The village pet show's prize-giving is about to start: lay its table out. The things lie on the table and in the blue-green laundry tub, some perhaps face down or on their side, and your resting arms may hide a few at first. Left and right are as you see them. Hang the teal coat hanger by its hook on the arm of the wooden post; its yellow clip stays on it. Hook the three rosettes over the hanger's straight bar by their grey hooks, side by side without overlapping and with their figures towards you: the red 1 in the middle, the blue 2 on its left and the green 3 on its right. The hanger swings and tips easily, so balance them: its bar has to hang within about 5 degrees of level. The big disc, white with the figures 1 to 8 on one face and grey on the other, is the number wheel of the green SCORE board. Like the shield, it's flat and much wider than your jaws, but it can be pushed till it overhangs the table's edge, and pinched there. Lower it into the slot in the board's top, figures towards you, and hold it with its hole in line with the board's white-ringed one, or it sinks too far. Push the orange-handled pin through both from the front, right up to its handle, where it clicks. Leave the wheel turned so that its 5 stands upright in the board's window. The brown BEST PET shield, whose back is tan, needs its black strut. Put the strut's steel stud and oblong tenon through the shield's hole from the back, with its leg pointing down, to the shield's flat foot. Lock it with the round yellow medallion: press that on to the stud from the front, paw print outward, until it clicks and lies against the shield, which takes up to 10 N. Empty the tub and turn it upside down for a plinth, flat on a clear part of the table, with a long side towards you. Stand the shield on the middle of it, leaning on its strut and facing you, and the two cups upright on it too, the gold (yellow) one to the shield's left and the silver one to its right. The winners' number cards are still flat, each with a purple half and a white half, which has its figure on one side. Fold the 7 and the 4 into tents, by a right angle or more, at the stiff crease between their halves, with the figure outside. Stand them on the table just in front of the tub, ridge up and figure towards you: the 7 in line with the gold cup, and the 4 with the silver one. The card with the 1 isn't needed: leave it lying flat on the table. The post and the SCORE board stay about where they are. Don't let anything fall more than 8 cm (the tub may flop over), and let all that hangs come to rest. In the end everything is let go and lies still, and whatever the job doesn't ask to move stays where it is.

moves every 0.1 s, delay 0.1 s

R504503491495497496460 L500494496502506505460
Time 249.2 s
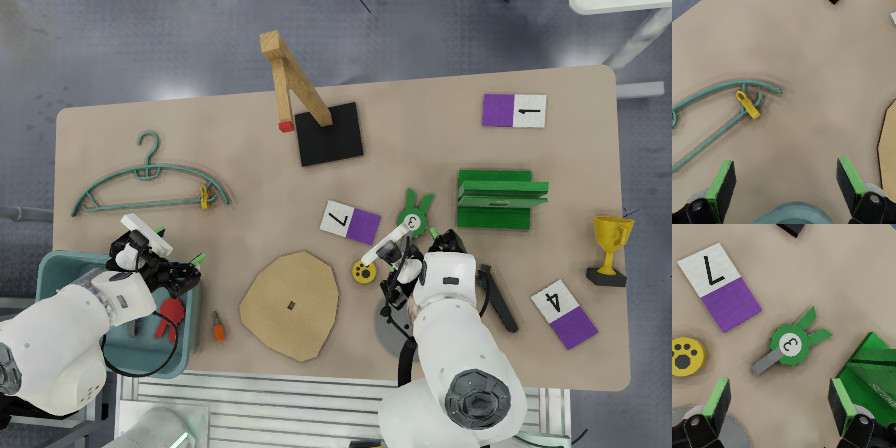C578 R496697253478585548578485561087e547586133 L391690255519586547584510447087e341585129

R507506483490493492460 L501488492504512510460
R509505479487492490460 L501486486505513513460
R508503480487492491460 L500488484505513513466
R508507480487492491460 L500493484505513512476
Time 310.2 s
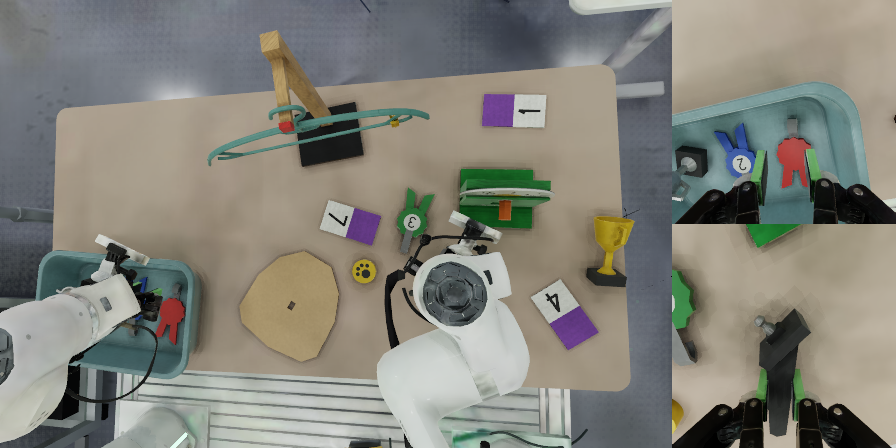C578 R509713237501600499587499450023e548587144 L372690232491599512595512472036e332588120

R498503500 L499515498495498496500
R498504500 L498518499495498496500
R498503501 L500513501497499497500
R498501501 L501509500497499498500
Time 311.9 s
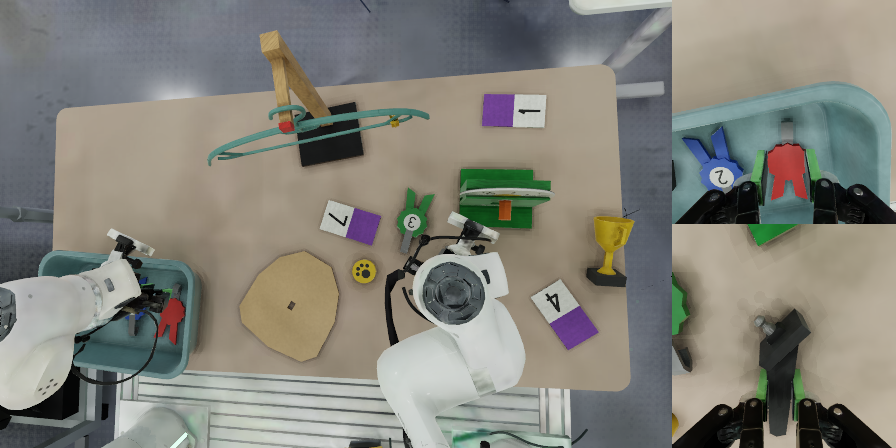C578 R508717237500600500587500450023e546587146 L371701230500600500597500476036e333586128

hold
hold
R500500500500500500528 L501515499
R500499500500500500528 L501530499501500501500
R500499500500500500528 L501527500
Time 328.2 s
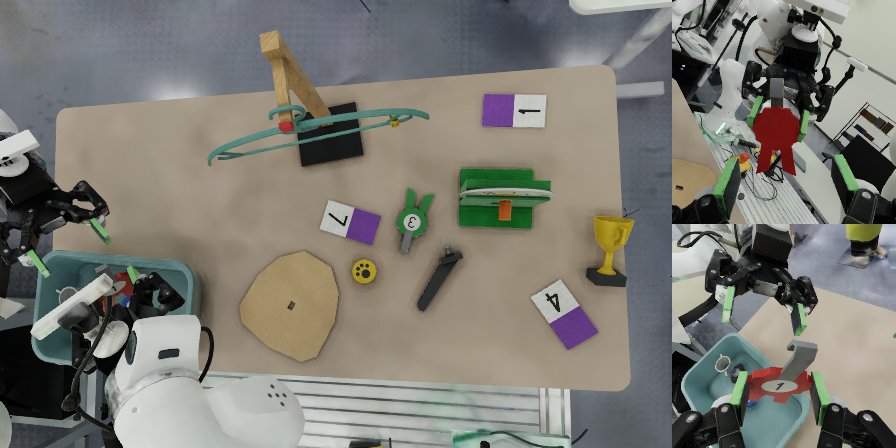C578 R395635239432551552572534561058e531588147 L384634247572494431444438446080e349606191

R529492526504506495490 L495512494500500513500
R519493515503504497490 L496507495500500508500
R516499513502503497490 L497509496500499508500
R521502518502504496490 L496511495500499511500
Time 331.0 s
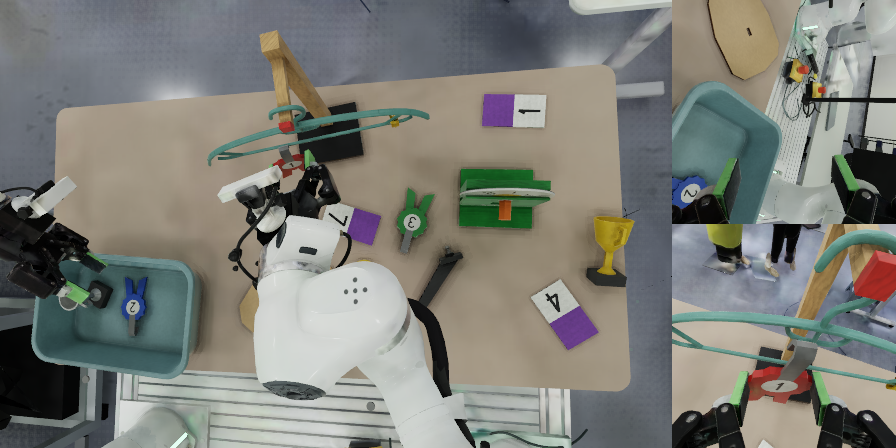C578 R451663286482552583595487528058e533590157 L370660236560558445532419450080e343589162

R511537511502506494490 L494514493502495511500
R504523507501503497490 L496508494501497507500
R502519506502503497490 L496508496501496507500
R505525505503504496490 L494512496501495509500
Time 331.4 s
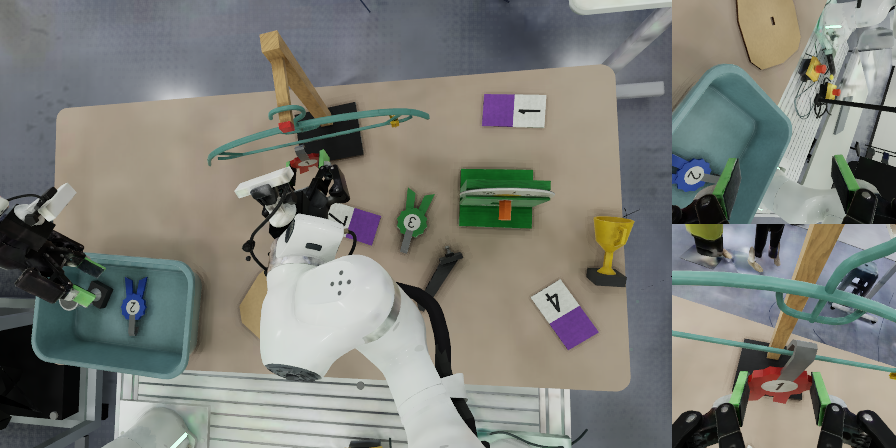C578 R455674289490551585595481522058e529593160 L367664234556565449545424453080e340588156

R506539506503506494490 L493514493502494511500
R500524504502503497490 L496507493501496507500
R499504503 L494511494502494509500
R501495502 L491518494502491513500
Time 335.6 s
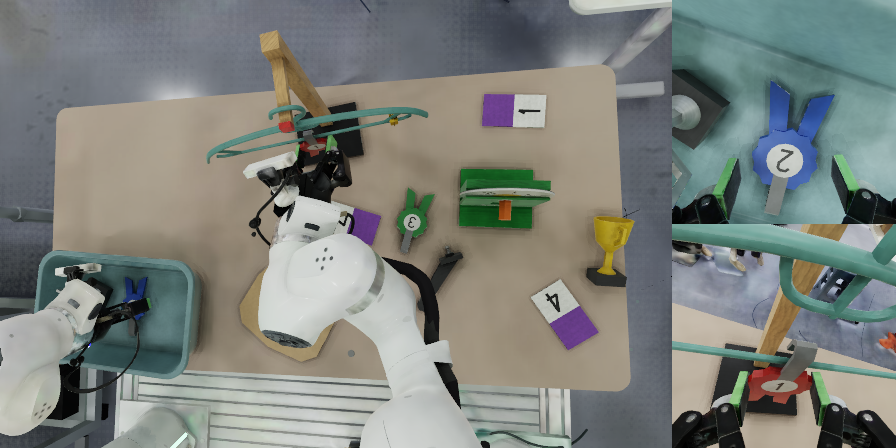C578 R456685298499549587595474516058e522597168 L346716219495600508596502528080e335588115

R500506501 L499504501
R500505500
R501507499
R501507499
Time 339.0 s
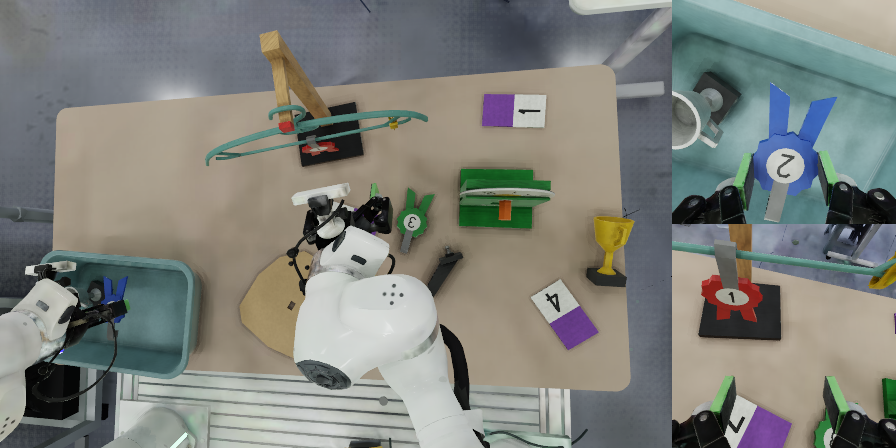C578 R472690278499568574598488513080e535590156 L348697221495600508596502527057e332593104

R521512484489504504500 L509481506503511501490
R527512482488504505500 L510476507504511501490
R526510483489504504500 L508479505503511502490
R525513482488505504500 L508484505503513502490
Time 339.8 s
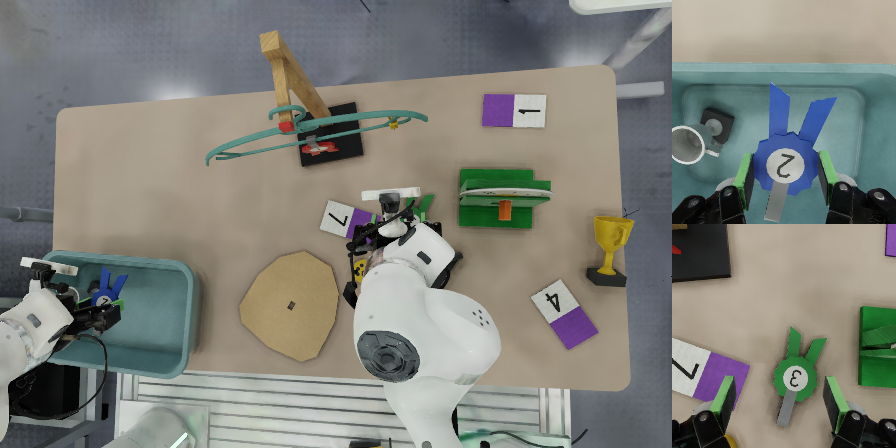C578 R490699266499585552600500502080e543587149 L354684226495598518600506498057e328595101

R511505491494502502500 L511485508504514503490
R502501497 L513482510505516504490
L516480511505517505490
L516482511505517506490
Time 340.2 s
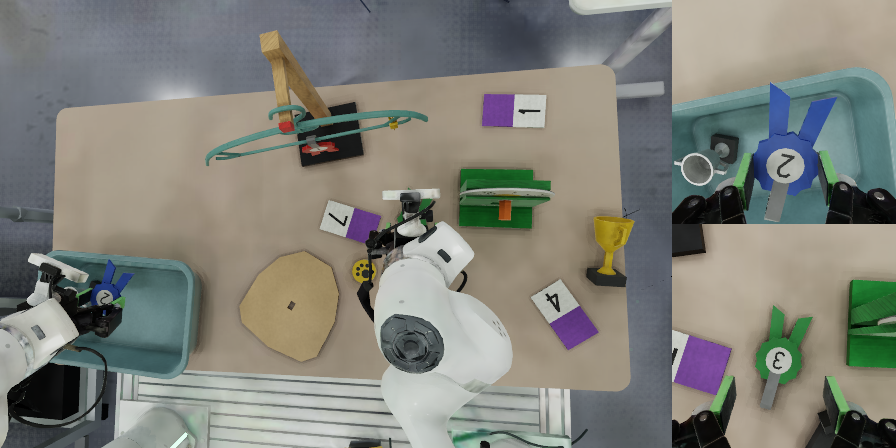C578 R496702262499590543600502499080e545587147 L360677230494596526596513475057e326595101

L517483513505517506490
L517485513505517506490
L518486513504517507490
L518486514505517507490
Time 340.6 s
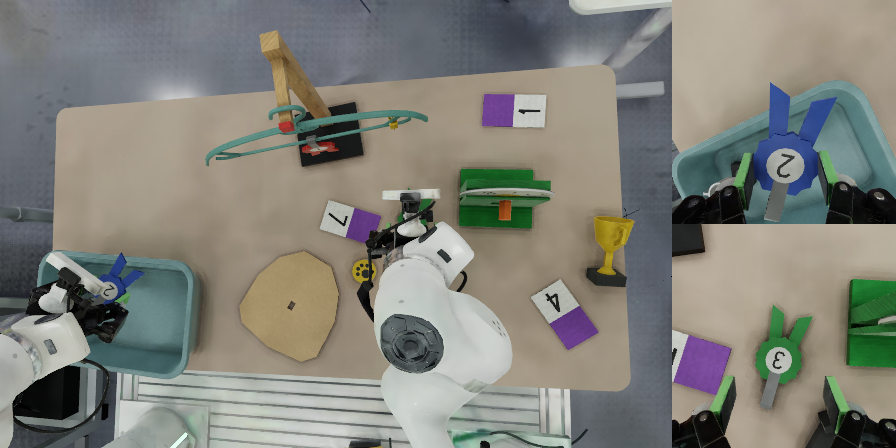C578 R496702262499590543600502498080e545587147 L367671235493593535584524452057e324595103

L519487515505516507490
L519487515505516508490
L519489514505516509490
L520489515505516508490
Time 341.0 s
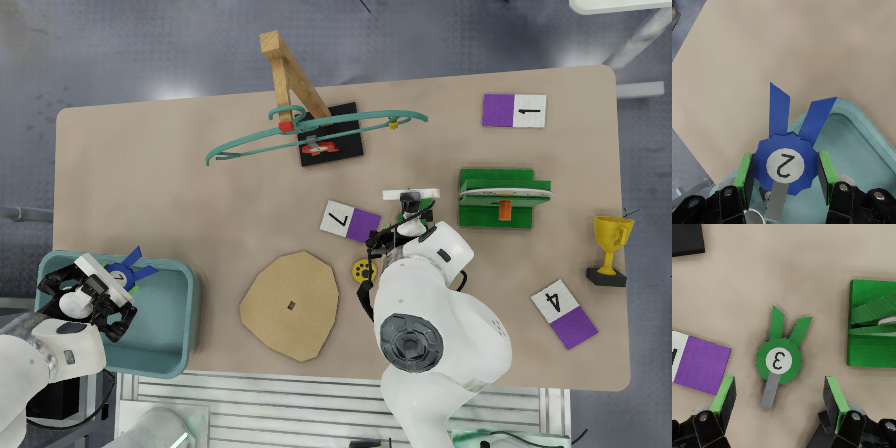C578 R496702262499590543600502498080e545587147 L374667240492590543567537435057e324593108

L520490515505516509490
L520490516505516509490
L521491516505515510490
L520493516504515510490
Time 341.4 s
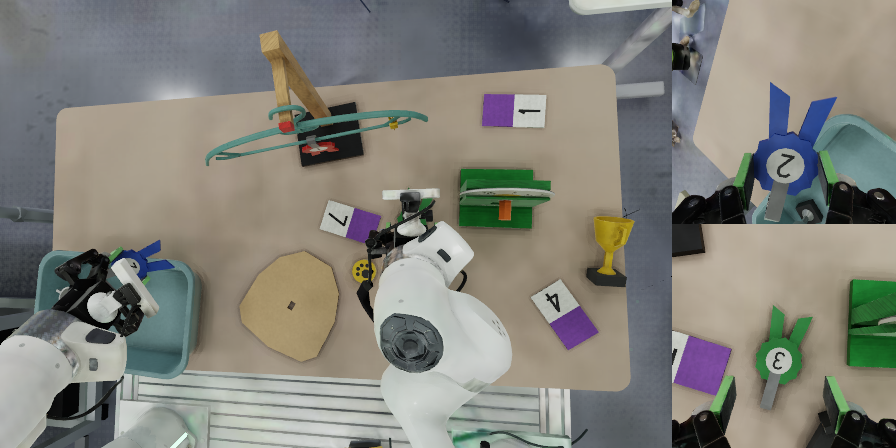C578 R496702262499590543600502498080e545587147 L383663246492585551544549425057e327590113

L520493516505515510490
L521493516505515510490
L521494515505514511490
L521495516505514512490
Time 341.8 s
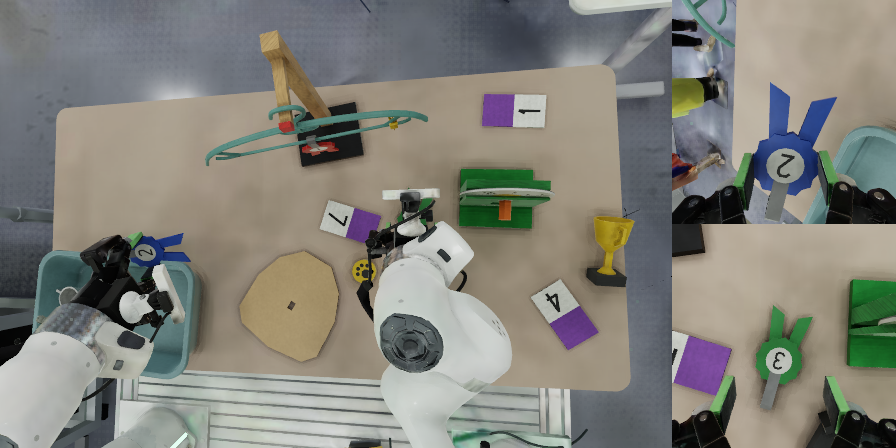C578 R496702262499590543600502498080e545587147 L390661251492581558521558421057e330588118

L522495517505514512490
L521496517505514511490
L521496516505513512490
L521497516505513513490
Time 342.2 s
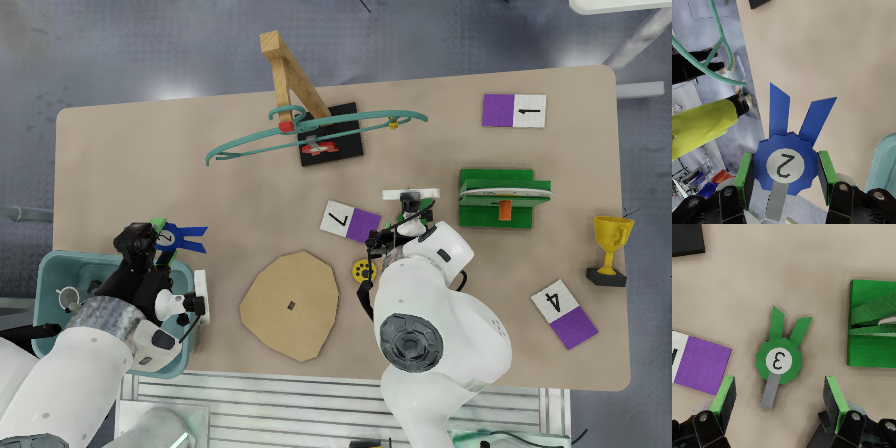C578 R496702262499590543600502498080e545587147 L400660258491575565489565424057e335586125

L522498516505513513490
L521498517505512512490
L520499517505512513490
L521500517505512514490
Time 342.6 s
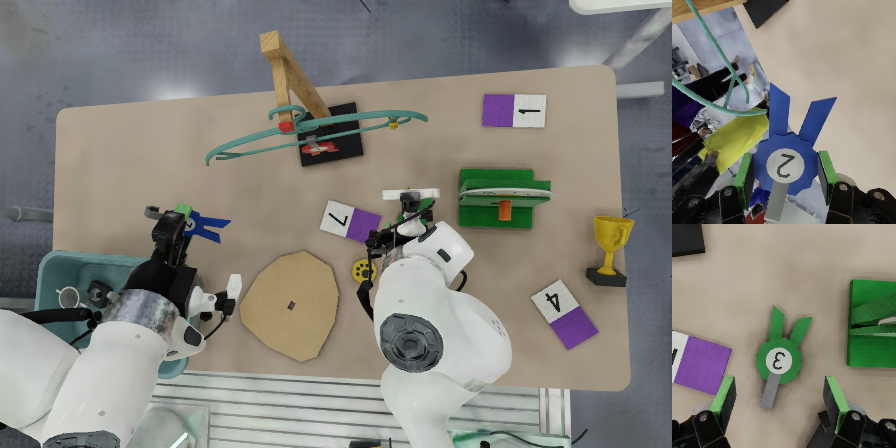C578 R496702262499590543600502498080e545587147 L408661264491569572463564433057e341585132

L522501517505512514490
L521501517506511514490
L521502517506511514490
L520503516505511514490
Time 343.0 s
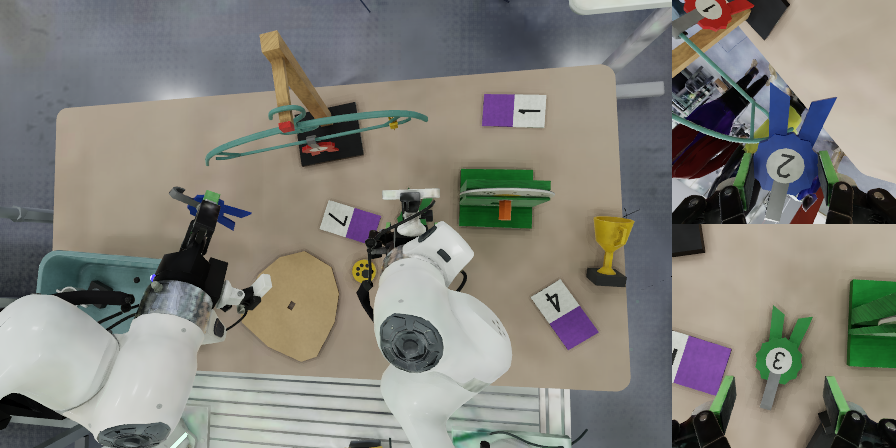C578 R496702262499590543600502498080e545587147 L417662270490562578438558446057e347585140

L520504516505510515490
L520504517506510515490
L521507516506509515490
L520508515505509515490
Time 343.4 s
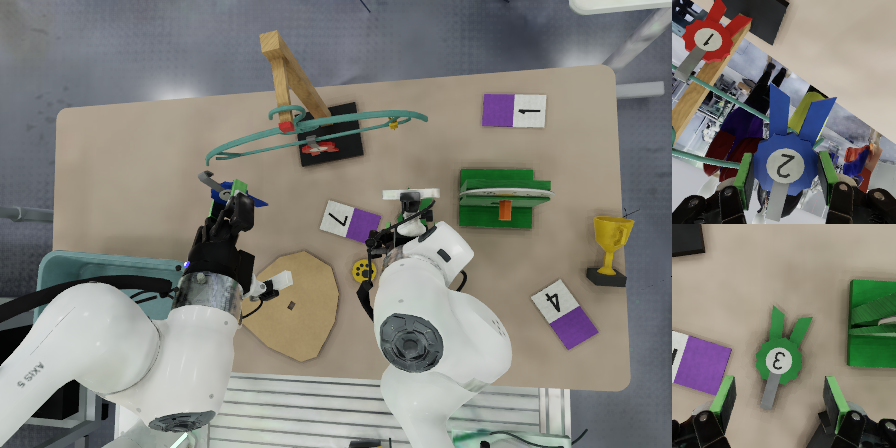C578 R496702262499590543600502498080e545587147 L425666276490555583419545461057e353587148

L519509515505509516490
L520510515506509516490
L516514513504505509490
L512513510502501502490
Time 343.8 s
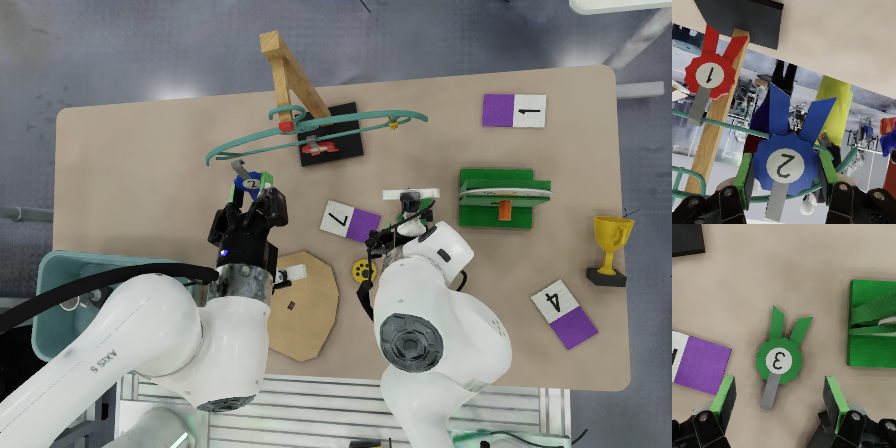C578 R496702262499590543600502498080e545587147 L432672281490548587407527475057e359589156

L508508508
L507506506
L507506505501500501490
L506504505
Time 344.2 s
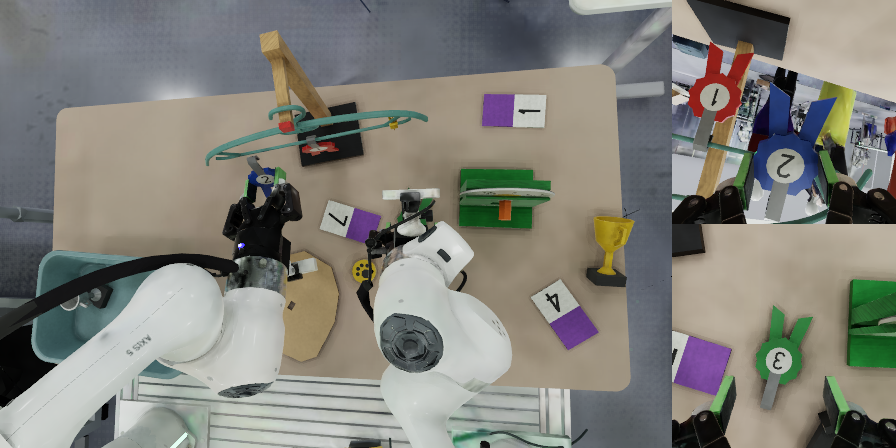C578 R496702262499590543600502498080e545587147 L435677284490547588406526476057e363591161

L505502505
L504503504
L504503504
L505503504
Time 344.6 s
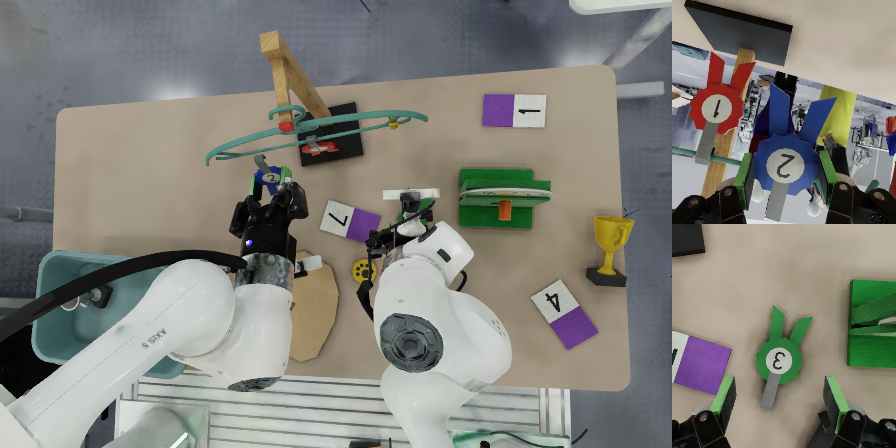C578 R496702262499590543600502498080e545587147 L437679285490547588406525476057e365592163

L504500504
L502498503
L501496502
L501496501
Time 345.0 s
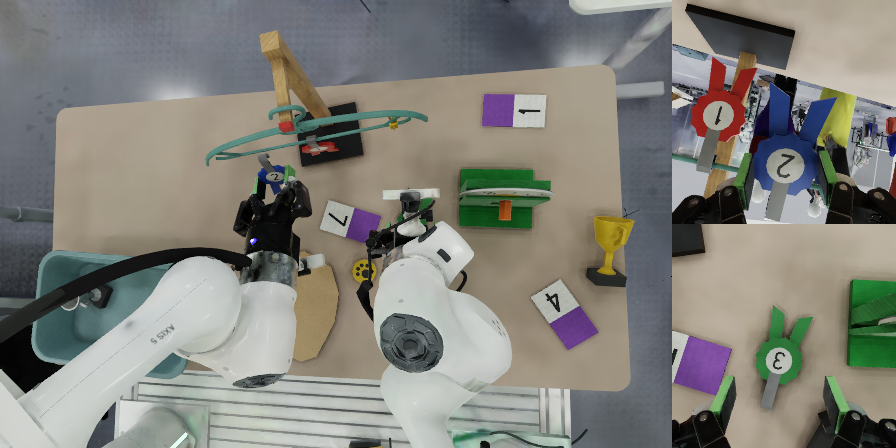C578 R496702262499590543600502498080e545587147 L438681285490547588406525476057e366593164

hold
hold
hold
hold
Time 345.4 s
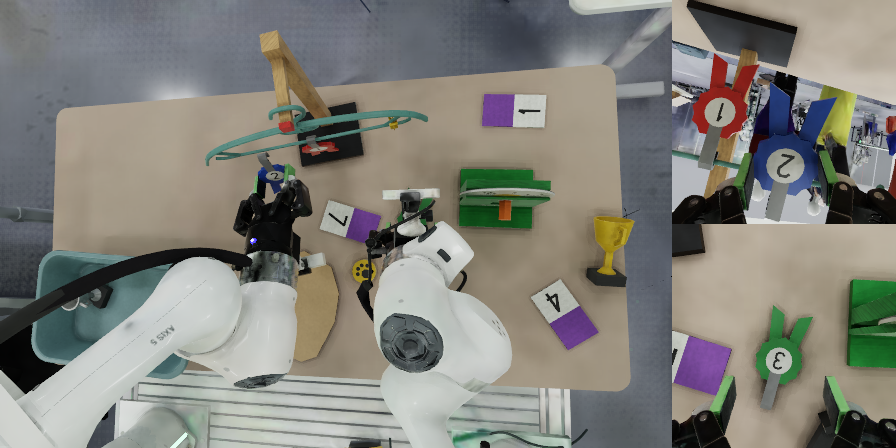C578 R496702262499590543600502498080e545587148 L438680286490546588406525476057e366593164

R500514503 L497502507500501501490
R500525505 L495504513500502502490
R499526506 L495505513
R500518505502500500500 L498505512
R500511504 L500503509
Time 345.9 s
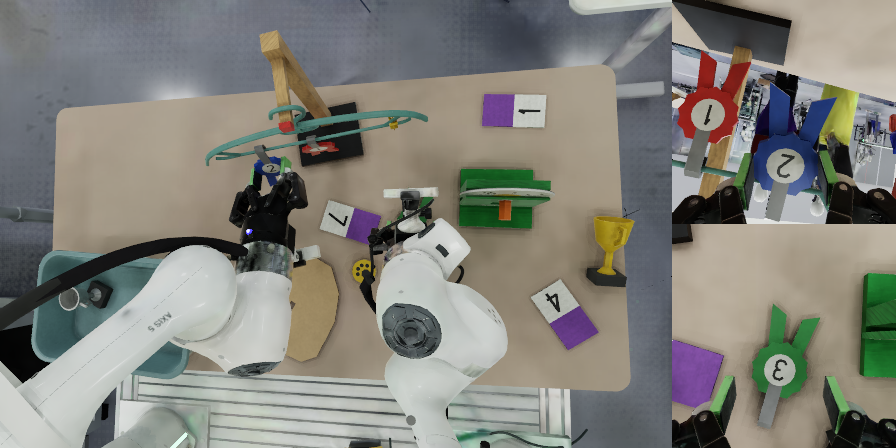C578 R496711264499590543600502498080e541589153 L436681289490546588406524477057e366594166

R501514503 L500503509
R500510502 L500503506
R500506502 L501505502
R501504502 L501508500
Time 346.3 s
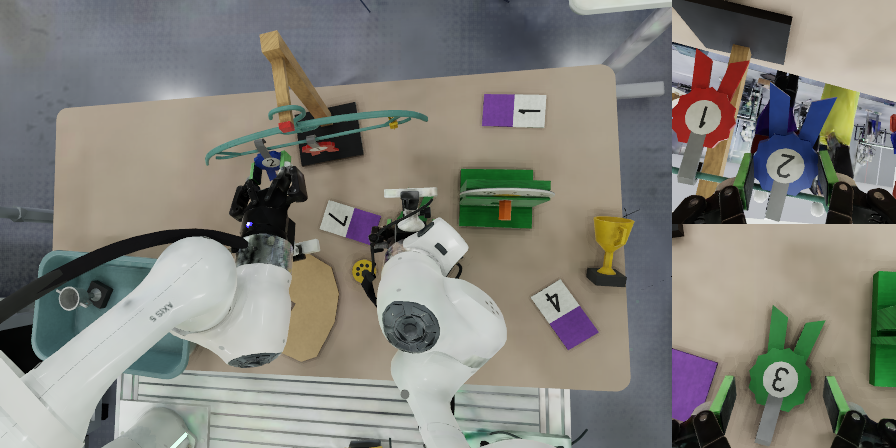C578 R496715265499590543600502498080e538590157 L435682292491546588406524477057e366595168

R501506501 L501509500
R500504501 L501508499
L501506498
L501507498
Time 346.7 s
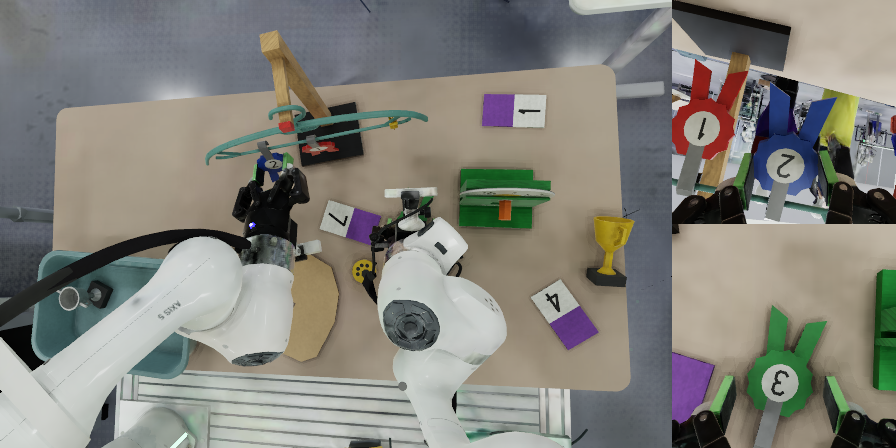C578 R496717265499590543600502498080e538590158 L436685291491546588406524478057e367595168

L500507498
L500504500
L500502500
hold
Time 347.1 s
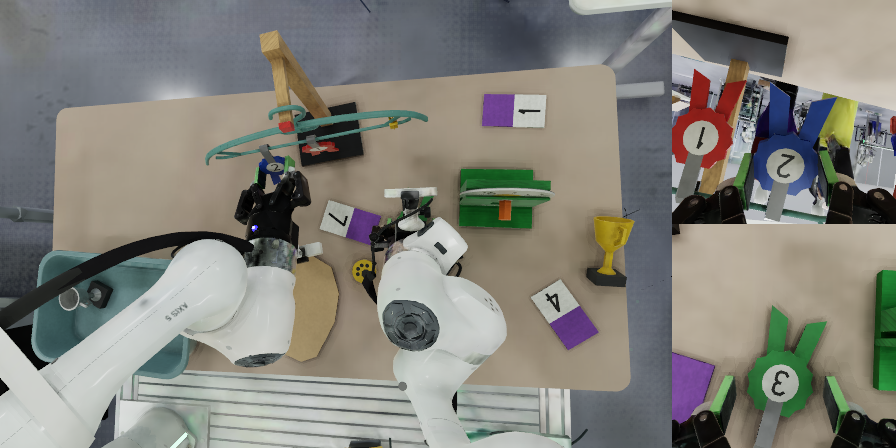C578 R496717265499590544600502498080e538590158 L436687291491546588406524478057e367596169

hold
R500499500500500500460 L501501500500500500520
R500499500500500500460 L500501500500500500520
R500500500500500500460 L500501501500500500520
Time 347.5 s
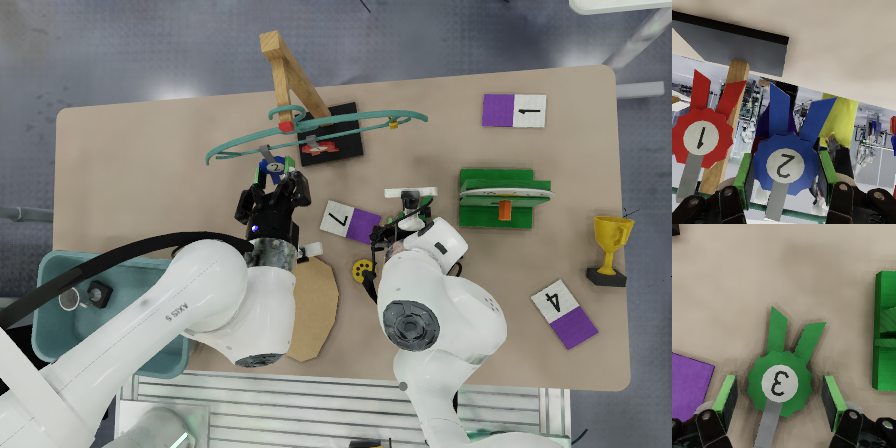C578 R496717265499590544600502498077e538590158 L436687291491546588406524478057e368596169

R500500500500500500460 L500500501500500500515
R500500500500500500460 L501500500500501500506
R500500500500500500460
R500500500500500500460
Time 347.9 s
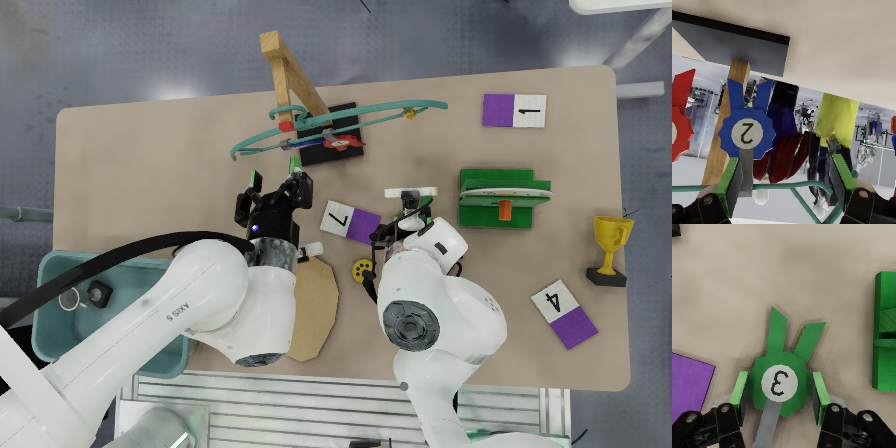C578 R496717265499590544600502498058e538590158 L436687291491546588405524478077e368596169

R500500500
hold
R500500500
hold
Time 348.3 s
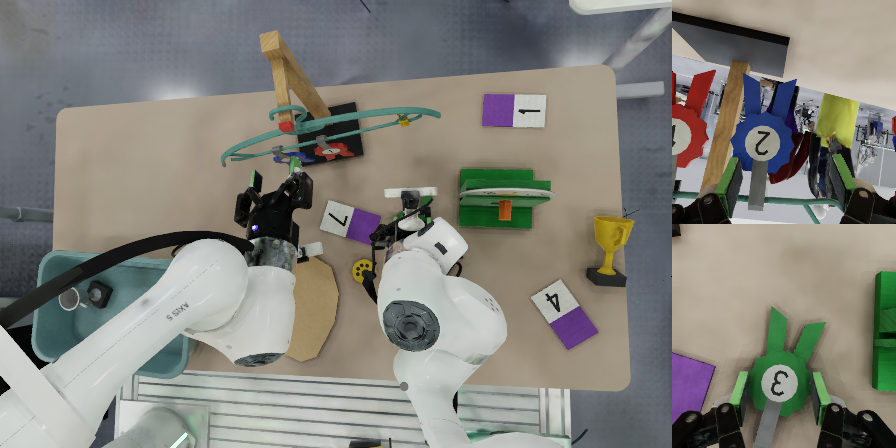C578 R496717265499590544600502498058e538590158 L436687291491546588405524478077e368596169

hold
R500500500
hold
L501494489
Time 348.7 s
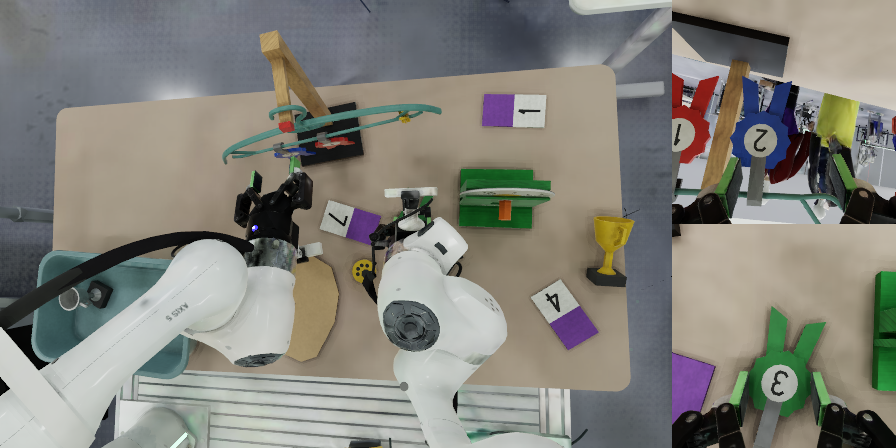C578 R496717265499590544600502498058e538590158 L436687291491546588405524478077e367595168

R500500500 L502489478
R500490500 L502484470
R500480500 L500485471
R500476499 L486494479496498498500
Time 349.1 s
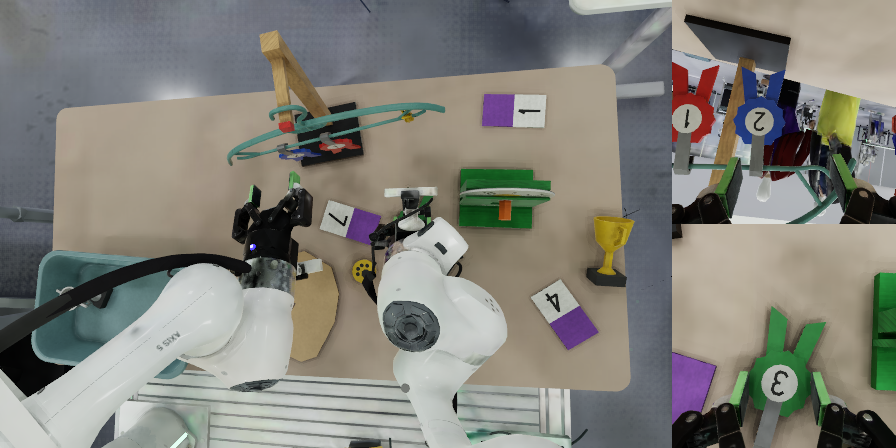C578 R496715265499590544600502498058e538590157 L437682282492546588405524479077e364592162

R500481499 L471500483492496495500
R500487499 L463501486490496494500
R500492500 L479499491495499497500
R499494501501495497490 L482500490495499497500
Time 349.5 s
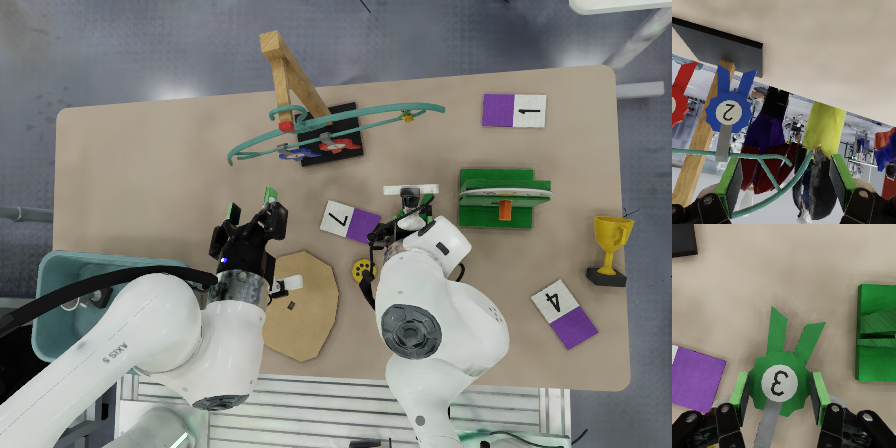C578 R496707265499590544600502498058e542588152 L427681275492554584408528472077e358588154

R497498503501490495490 L476504487493497496500
R497497505502489494490 L464501485490496494500
R498498505501494497490 L478497490495498497500
R499498504502494497490 L482501490495498497500
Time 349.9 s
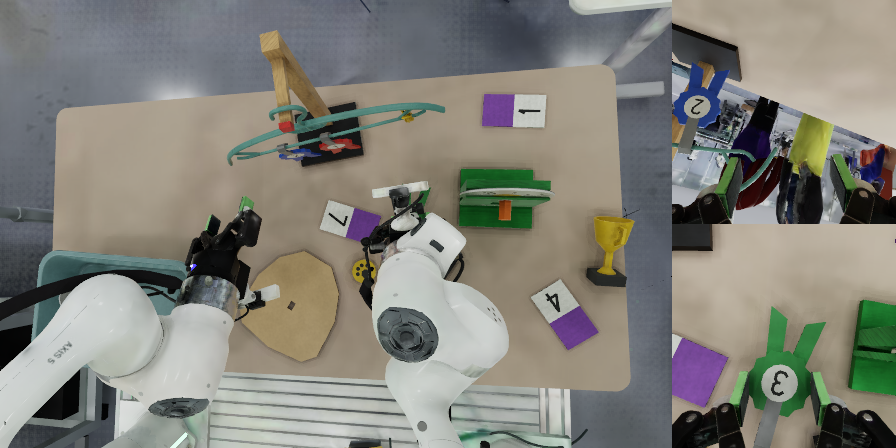C578 R496706266499589546599495510058e542588152 L416681271492562578411531466077e352586148

R498497504502491495490 L477504488493496496500
R498496505503489494490 L465501484490496495500
R499498504502493496490 L477496490494498497500
R499498503501494496490 L482501489494498497500
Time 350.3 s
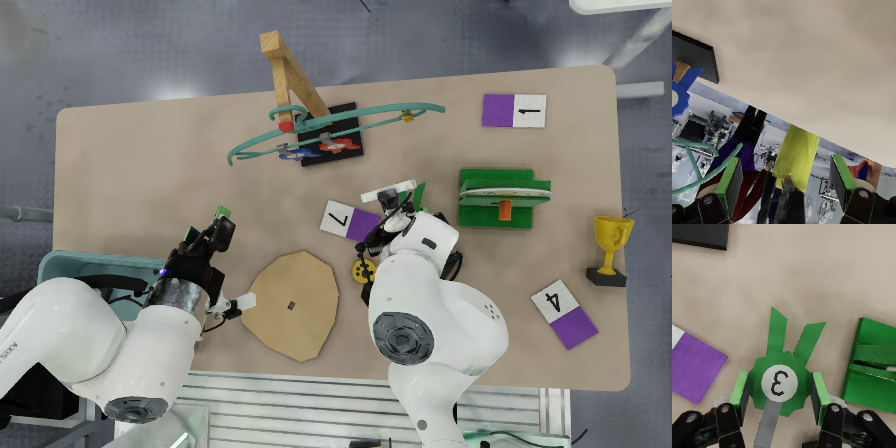C578 R495705267500588548597488522058e542588152 L406681266493569572415533459077e346585141

R498497504502491495490 L478504488493496496500
R497496506502489494490 L465502485491496495500
R499498504502494496490 L478497490495498497500
R499499504502494496490 L482501489494498497500
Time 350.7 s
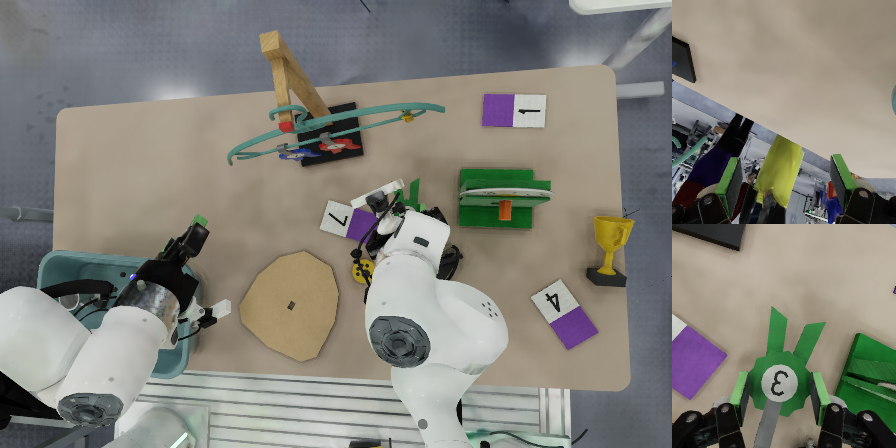C578 R495704268500587550592481533058e542588152 L396682261493576565419534452077e340585134

R498498504502491494490 L479503488492496497500
R497497506502489494490 L465501484490495496500
R499497505501494496490 L478497489495498497500
R499498504501494496490 L482500489494498497500
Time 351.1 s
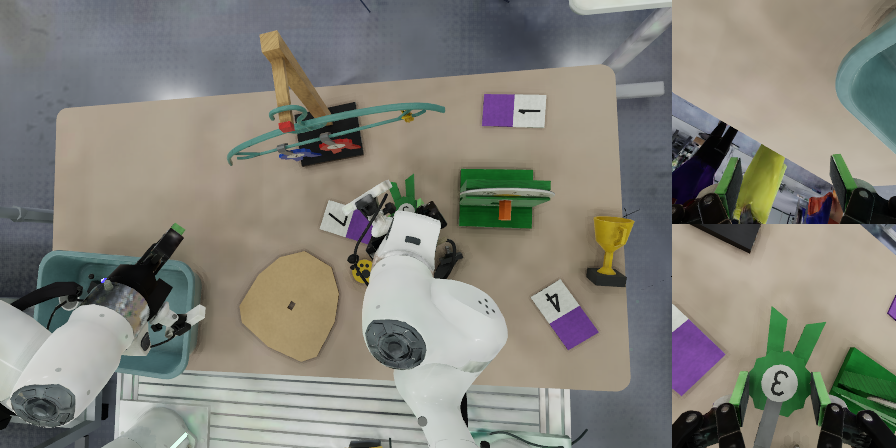C578 R494703269500585552586473544058e542588152 L385682256494582557424533444077e334586128

R498497504502491494490 L477503489492496497500
R497496505503489493490 L466501485490495496500
R499498504502494496490 L480497489495498497500
R499499504501494496490 L483500488494498498500
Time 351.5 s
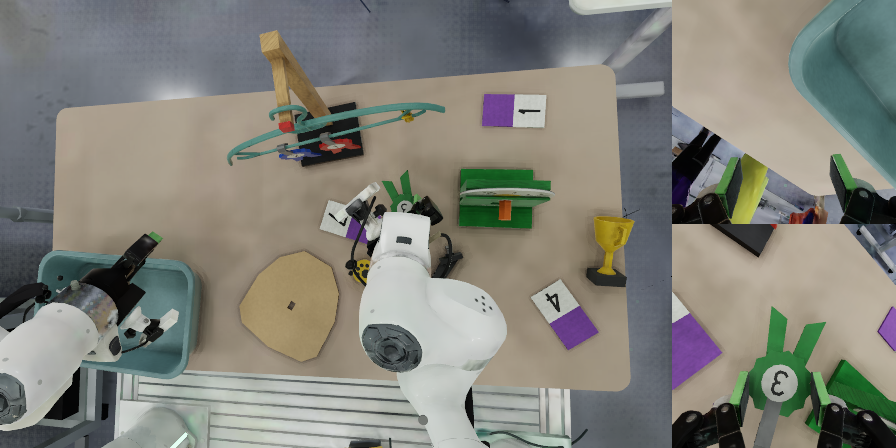C578 R494701270501584554578465552058e541588152 L376682252495587549429531437077e327588123

R498498505502491494490 L477503488492495498500
R497496505502490493490 L466500485490495497500
R498498503501494496490 L480497490495498497500
R498498504501494496490 L482500489495497498500
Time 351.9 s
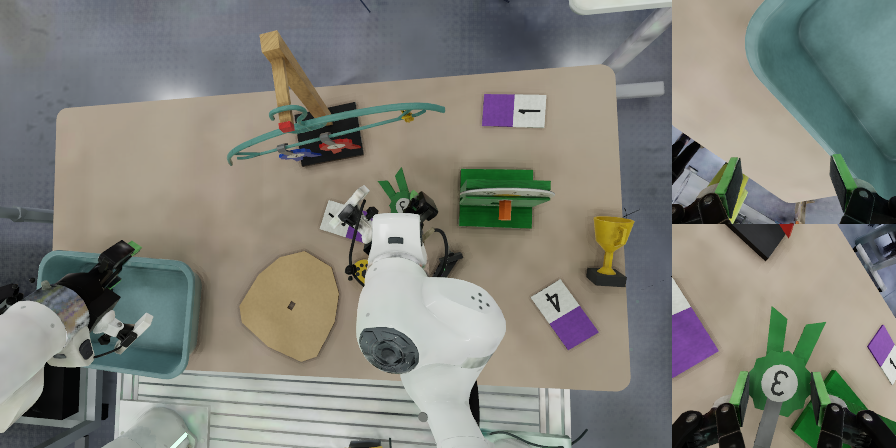C578 R493701271501582557568458560058e541588153 L365682246496592539434527430077e321591118

R498497504502491494490 L477503488493495498500
R498496506503490493490 L466500485490494497500
R499498504501494496490 L479497491494498497500
R498498504501494495490 L482499490494498498500
